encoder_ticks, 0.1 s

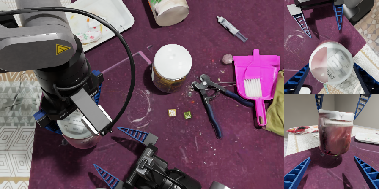R joints -10 -43 65 -101 159 19 88, 241 71 75, 42 90 -11, 91 -42 0, 101. L joints -96 62 -88 -106 -67 -77 -22, 293 143 175, -26 -5 -96, -76 63 17, 96. Camera 149 -18 849, 30 4 -95, 12 -99 0
1930,1563,2782,895,3858,2268,3044,101,951,2749,1042,841,1281,1175,1793,96

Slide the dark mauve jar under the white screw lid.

1939,1548,2780,881,3857,2273,3044,101,907,2750,1062,873,1331,1187,1616,85
